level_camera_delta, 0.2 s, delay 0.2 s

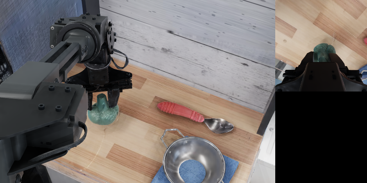R -61 557 394, -2 100 -3, 99 2 14, 27. Camera 626, 0 81 59, 100 0 0

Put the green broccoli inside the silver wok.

R503487502504499499473
